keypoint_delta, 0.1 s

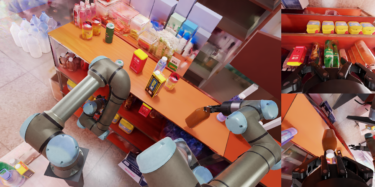R 569 674 454, -16 87 47, -95 0 -31, 29. L 48 1135 703, 40 64 66, -86 0 52, 87. Camera 1730, 21 79 57, 97 -26 0

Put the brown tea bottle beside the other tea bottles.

R574499474473500492528500510 L500500500496500503504500498
